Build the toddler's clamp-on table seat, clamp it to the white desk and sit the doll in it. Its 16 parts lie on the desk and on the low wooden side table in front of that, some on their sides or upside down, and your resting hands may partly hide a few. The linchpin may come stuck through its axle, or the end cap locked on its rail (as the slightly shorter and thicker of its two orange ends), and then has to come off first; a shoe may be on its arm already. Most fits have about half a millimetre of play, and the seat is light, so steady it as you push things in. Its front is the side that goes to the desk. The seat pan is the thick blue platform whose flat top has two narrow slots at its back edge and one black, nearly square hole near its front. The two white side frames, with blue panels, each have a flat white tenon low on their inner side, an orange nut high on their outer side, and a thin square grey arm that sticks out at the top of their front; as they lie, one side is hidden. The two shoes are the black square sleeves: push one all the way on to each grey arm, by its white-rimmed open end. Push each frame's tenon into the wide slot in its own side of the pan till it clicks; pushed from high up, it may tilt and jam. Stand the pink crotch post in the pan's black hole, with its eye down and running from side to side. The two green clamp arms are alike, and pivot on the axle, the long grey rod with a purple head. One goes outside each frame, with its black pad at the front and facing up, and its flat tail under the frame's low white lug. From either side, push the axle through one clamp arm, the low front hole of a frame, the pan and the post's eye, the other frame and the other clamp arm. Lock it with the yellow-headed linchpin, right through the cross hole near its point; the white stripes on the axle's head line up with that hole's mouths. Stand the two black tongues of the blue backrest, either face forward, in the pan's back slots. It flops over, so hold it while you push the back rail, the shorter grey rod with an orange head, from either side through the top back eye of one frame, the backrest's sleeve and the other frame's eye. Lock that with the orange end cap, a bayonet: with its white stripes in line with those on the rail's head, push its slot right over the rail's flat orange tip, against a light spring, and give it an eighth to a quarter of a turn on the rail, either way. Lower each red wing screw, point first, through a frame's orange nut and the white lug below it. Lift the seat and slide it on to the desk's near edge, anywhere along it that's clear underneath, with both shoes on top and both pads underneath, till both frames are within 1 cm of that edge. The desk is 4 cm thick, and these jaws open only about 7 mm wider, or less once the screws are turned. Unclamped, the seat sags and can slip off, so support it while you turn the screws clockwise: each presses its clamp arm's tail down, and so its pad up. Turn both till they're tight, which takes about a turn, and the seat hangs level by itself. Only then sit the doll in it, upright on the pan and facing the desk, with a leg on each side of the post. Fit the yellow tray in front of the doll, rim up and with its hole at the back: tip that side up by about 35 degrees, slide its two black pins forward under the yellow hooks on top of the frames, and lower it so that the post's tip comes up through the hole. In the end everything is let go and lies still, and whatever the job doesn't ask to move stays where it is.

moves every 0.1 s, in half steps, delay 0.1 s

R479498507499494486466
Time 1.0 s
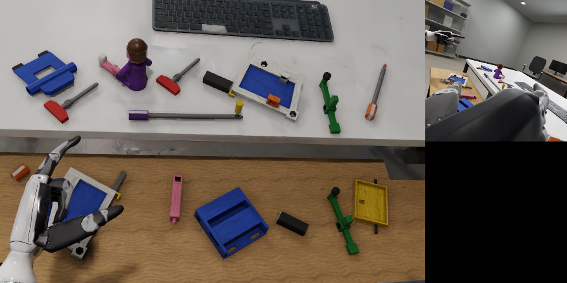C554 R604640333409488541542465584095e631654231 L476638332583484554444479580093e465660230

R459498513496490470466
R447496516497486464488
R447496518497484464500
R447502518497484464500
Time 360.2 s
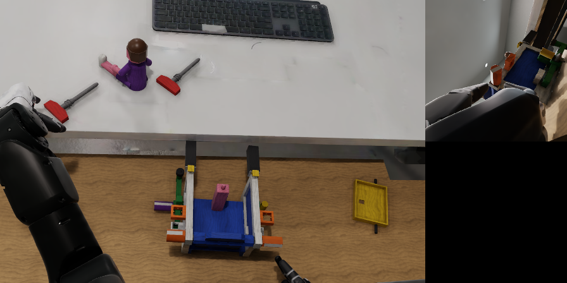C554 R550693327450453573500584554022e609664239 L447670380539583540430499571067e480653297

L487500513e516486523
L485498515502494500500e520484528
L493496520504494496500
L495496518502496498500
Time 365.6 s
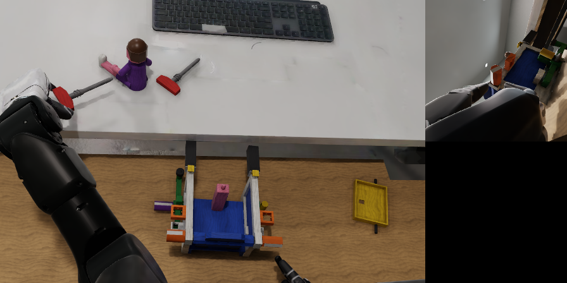C554 R550693327450453573500584554022e609664239 L452668387536583543438486577050e487650302

L522496476515526519490
L524492478517528519490e468532446
L522492480517528519490e456530443
L514496473514526523490
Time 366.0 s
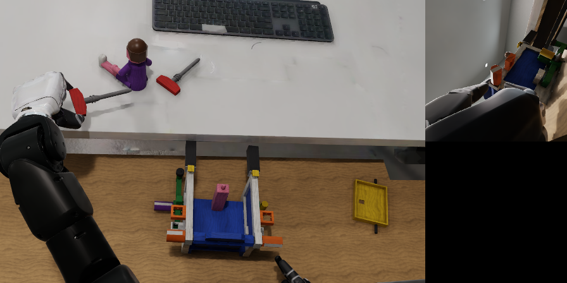C554 R550693327450453573500584554022e609664239 L459665383535582546457470585050e485656293

L516494473515526521490
L524488478515528519490e449514450
L524488480517528519490e440510449
L516492477514526523490
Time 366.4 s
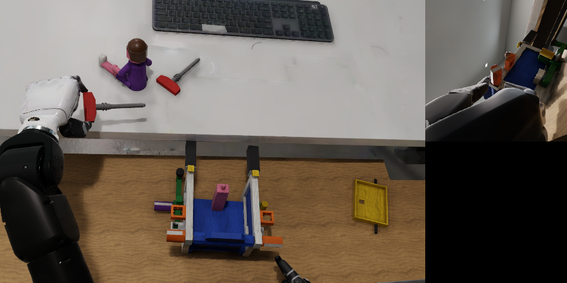C554 R550693327450453573500584554022e609664239 L464663380533581549479455587050e477659285

L518492475515526521490
L526486480517528519490e441496462
L524484480517528519490e429490463
L518490475515528521490
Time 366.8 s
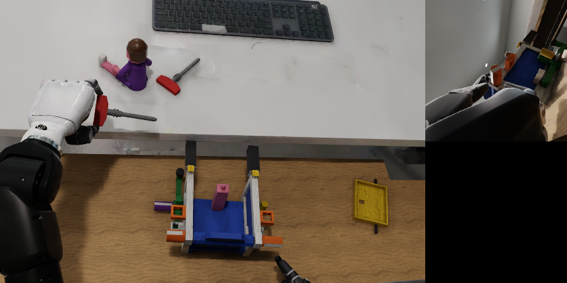C554 R550693327450453573500584554022e609664239 L469660376531579552502444583050e467659278

L520490477515528521490
L524488478515530521490e418468474
L524488478515530521490e413460478
L518490479515528521490
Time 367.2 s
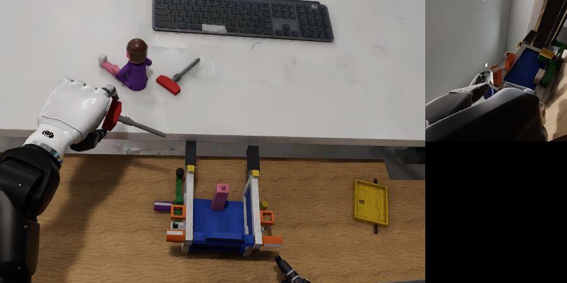C554 R550693327450453573500584554022e609664239 L474657372531577555526437573050e454655273

L520488479515528521490
L524488480515530519490e434452499
L524488480517530521490e436446503
L519490483517528521490
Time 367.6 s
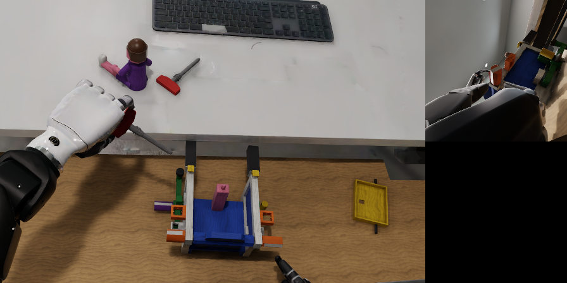C554 R550693327450453573500584554022e609664239 L480655368532576557548435559050e441648271

L519490483515528521490
L523490482515528519490e457450517
L523492484517530519490
L521494485517528521490
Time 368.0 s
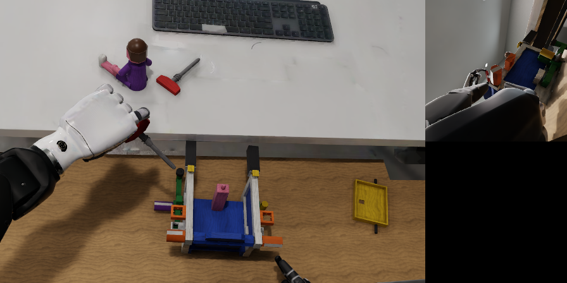C554 R550693327450453573500584554022e609664239 L485654364533574559566437541050e433639273

L525494484515528519490
L527496482515530519490e476456524
L525496484517530519490e480456527
L523498486517528519490
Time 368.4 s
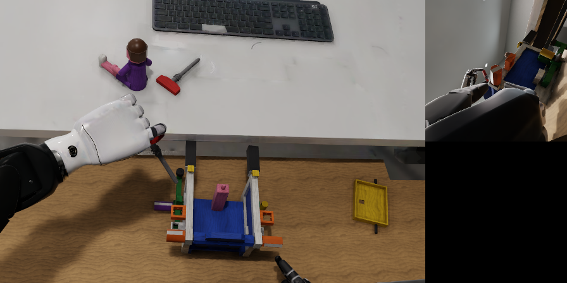C554 R550693327450453573500584554022e609664239 L490654361535572560581445519050e429632277

L523498488517528517490
L527504484515528517490
L527508484515528517490e492462533
L525510484513528515490e491458535
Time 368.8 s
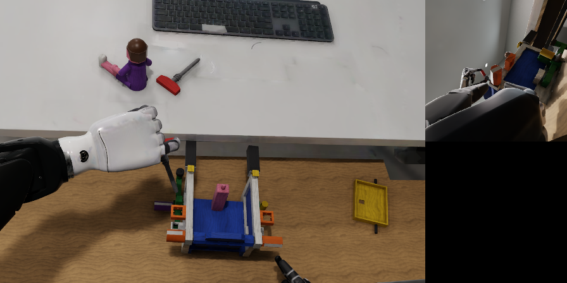C554 R550693327450453573500584554022e609664239 L496655358537569562589455497050e428628282

L517508489513524517490
L515502493511518513490
L515502493508514507490
L513504493506512504490e496470524
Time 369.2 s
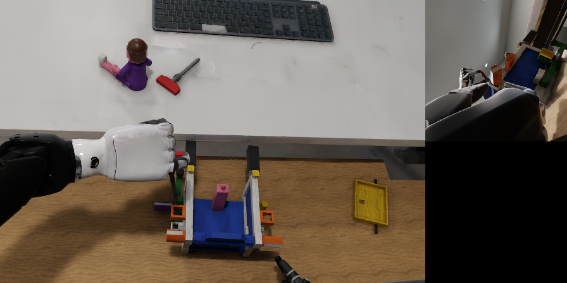C554 R550693327450453573500584554022e609664239 L499658355539569562592466481050e427622287

L515504493506512504490e496464528
L508504495505512508490
L508500499506512506490
L508502497504510504490
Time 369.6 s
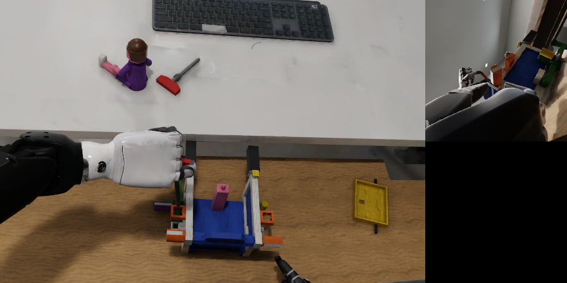C554 R550693327450453573500584554022e609664239 L501659354540568561591471472050e427618291

L504502498e499482514
L502500498e497482510
L500494500
L498494502
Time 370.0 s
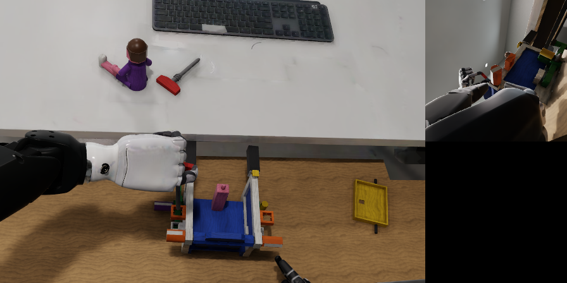C554 R550693327450453573500584554022e609664239 L503661353541568561591473469050e427616293

L500496500
L500496500
hold
hold
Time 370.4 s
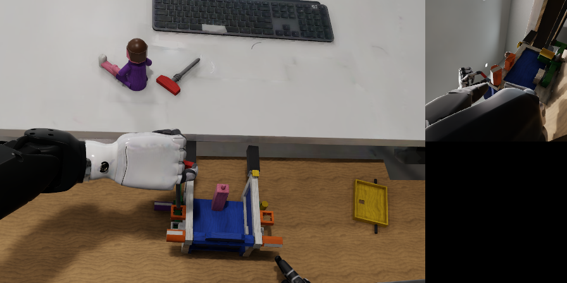C554 R550693327450453573500584554022e609664239 L502660354541568561591473469050e427616293

hold
hold
L503498490508488505490
L503498480515478509490
L506502468515476509490
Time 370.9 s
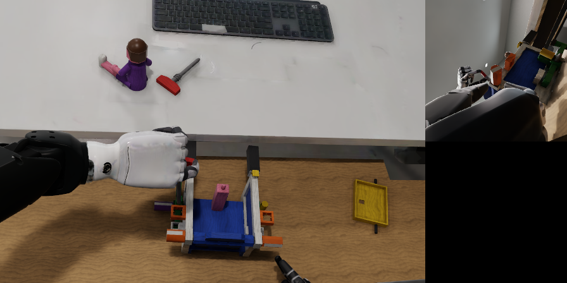C554 R550693327450453573500584554022e609664239 L503659354536566566593476473050e426616291

L506504468515476511490
L508502471515478509490e492512473
L510502473512482507490
L508506475508486507490
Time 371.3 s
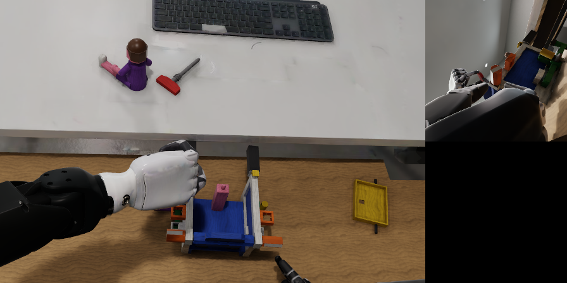C554 R550693327450453573500584554022e609664239 L504658350519559579598485487050e424618285

L505504484504492502490
L505504486506490502490
L505502486512484507490
L512502479510484507490
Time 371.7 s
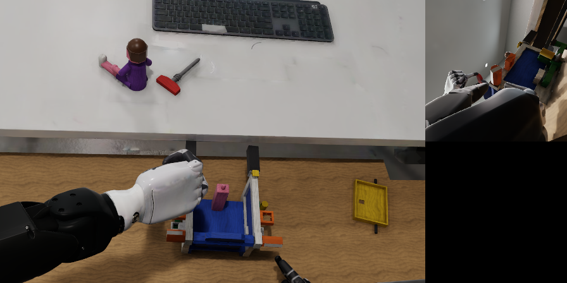C554 R550693327450453573500584554022e609664239 L504658347509554584599490495050e424621283

L511504483504492502490
L507502490
hold
hold
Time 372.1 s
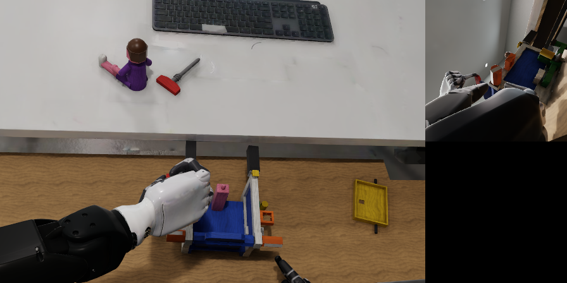C554 R550693327450453573500584554023e609664239 L505659345505552585600492500050e425624281

hold
L500508500
L500512500
L502512498
L502510498
L502508500
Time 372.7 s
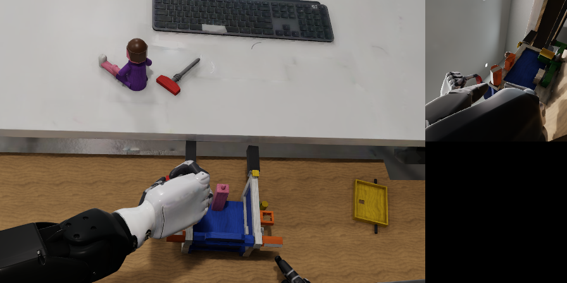C554 R550693327450453573500584554023e609664239 L505660345504552586600492500050e426625281

L502508500
L502508498
L502508498
L502508498
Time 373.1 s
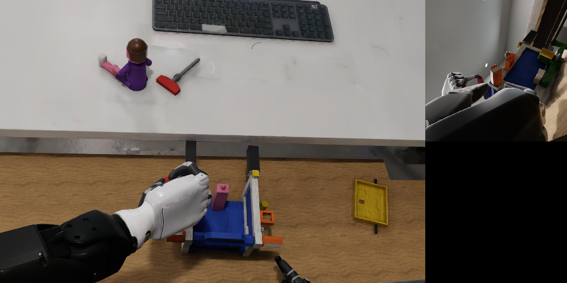C554 R550693327450453573500584554023e609664239 L505661345503552586600492501050e426625281

L504508498
L504508498
L504510498
L502510498
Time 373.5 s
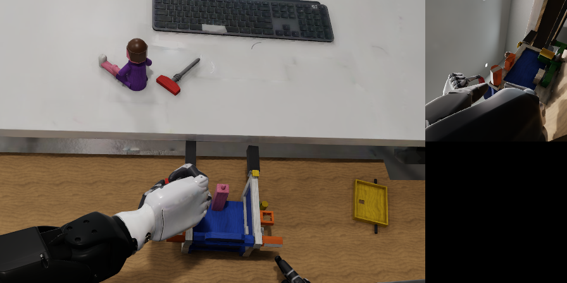C554 R550693327450453573500584554023e609664239 L505663345503552586600492501050e426626281

L502512496
L502508498
L502504498
hold
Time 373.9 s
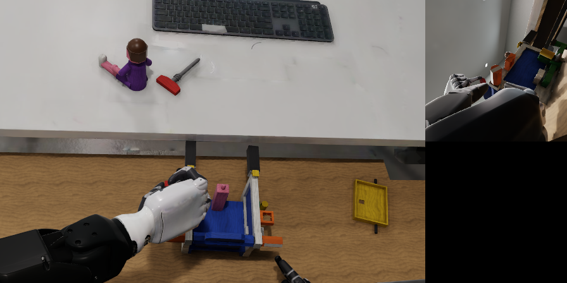C554 R550693327450453573500584554023e609664239 L505664345503552586600492501050e427627280

hold
L504502498
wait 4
L500512500
L500522500
L500530498
L500530498
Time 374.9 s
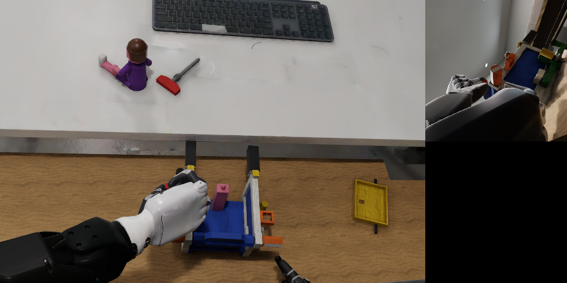C554 R550693327450453573500584554023e609664239 L505667345504551586600492500050e427628280

L500530498
L500530498
L502518498
L500512498
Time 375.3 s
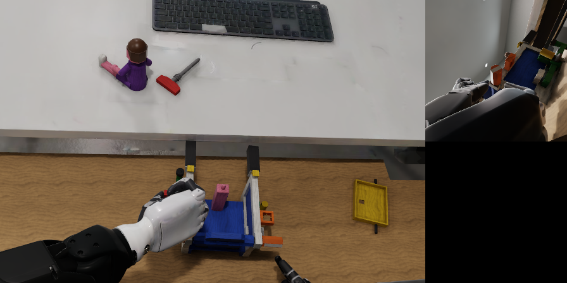C554 R550693327450453573500584554023e609664239 L505672345504552586600492500050e429631279

L500510500e507516486
L500512500e507516486
L500512498
L500510500
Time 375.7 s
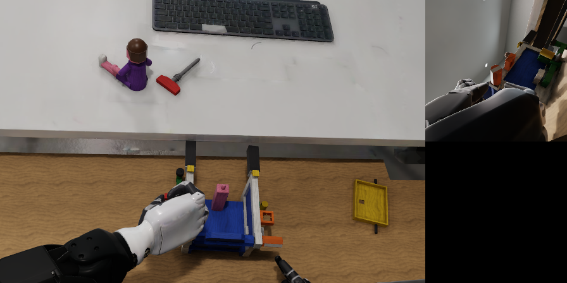C554 R550693327450453573500584554023e609664239 L505674345504551586600491500050e430633277

L500508502
L500506502
L500506500
L500506500
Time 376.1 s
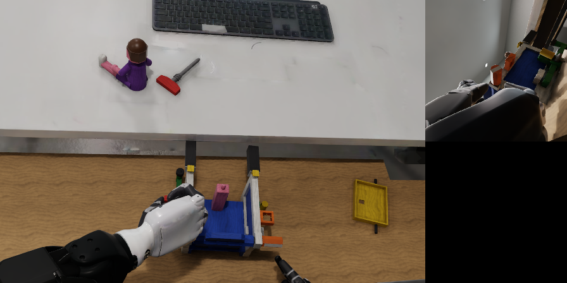C554 R550693327450453573500584554023e609664239 L505676345504552585600492500050e430634277

L500506500
L500506500e505512488
L500506500e505514486
L500510500
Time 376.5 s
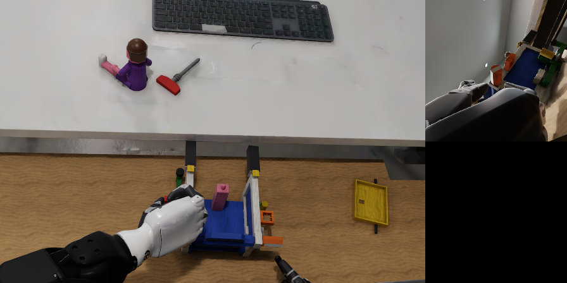C554 R550693327450453573500584554023e609664239 L506677345504551586600492500050e431635276

L500510500
L500506500
hold
hold
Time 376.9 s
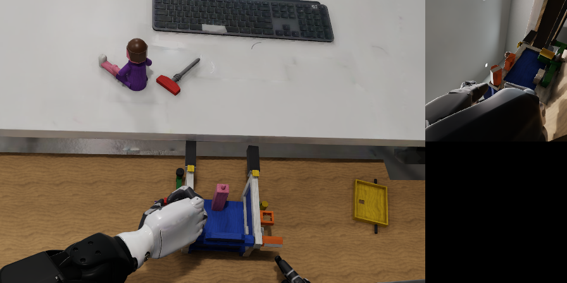C554 R550693327450453573500584554023e609664239 L506678345504552586600492500050e432636276

hold
L500500500500500500514
L500500500500500500511
L500500500500500500507
hold
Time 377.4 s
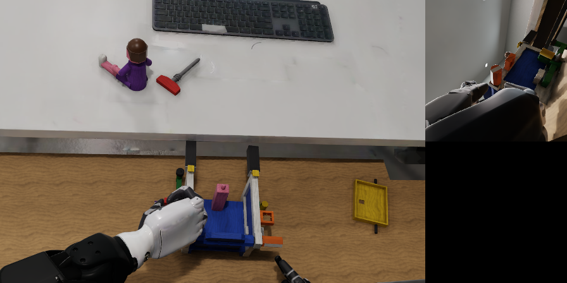C554 R550693327450453573500584554023e609664239 L506678345504552586600491500050e432636275

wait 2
L498500500500500500510
L496498500502500500510
L497492488500500500507
L498488476
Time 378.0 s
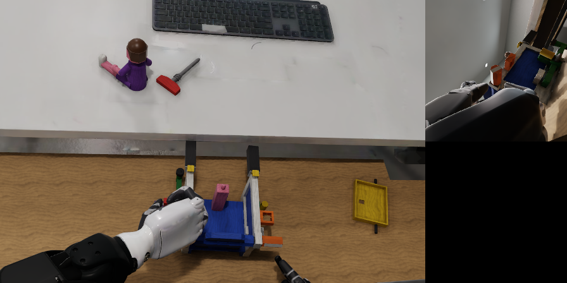C554 R550693327450453573500584554023e609664239 L506678345505551586600491500057e431636275

L495476460
L492470447
L493482463
L493498485
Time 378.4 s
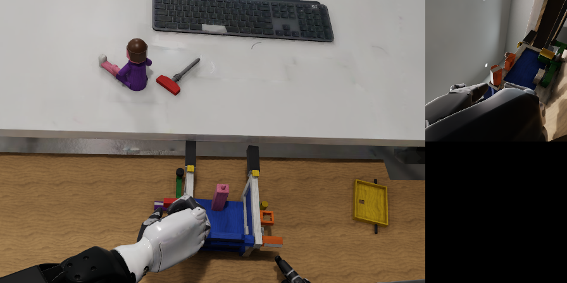C554 R550693327450453573500584554023e609664239 L506672337505551586600491499057e429634271

L492502497
L494502500
L494502502
L496502502
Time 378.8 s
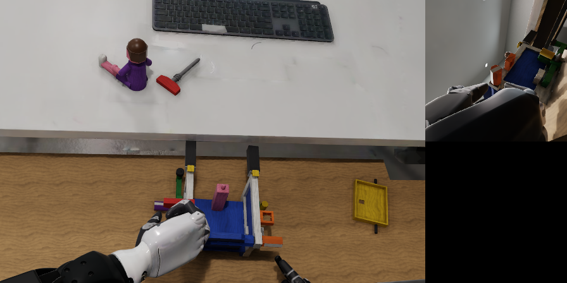C554 R550693327450453573500584554023e609664239 L505672336505551586600491499057e428634270

hold
hold
hold
hold
L500486526494492496480
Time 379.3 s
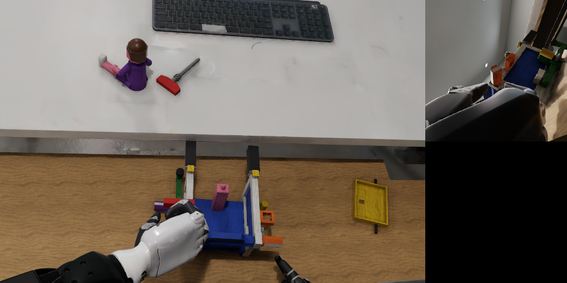C554 R550693327450453573500584554023e609664239 L505673336505551586600491500058e428634271

L500474554486482493480
L504466556490486493492
L508462561491488491500
L503468566485482491500
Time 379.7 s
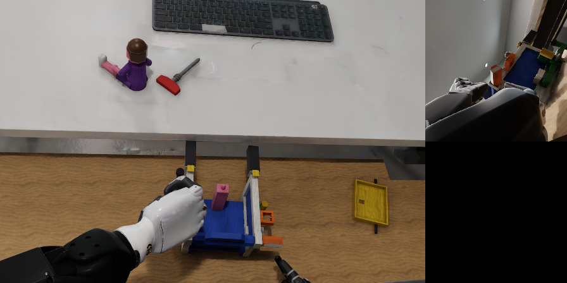C554 R550693327450453573500584554023e609664239 L504670344498560580599488511043e429633276

L504472556492486493500
L506472559492486493500
L503480566482482493500
L506478553490488493500
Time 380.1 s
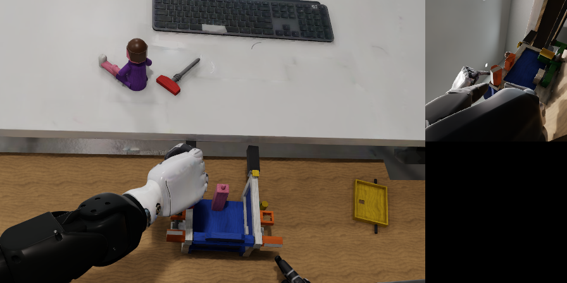C554 R550693327450453573500584554023e609664239 L503667355492569572596486525043e432632284

L508474559492486493500
L505486567483480491500
L508484553490488493500
L508480557492488493500e522480550
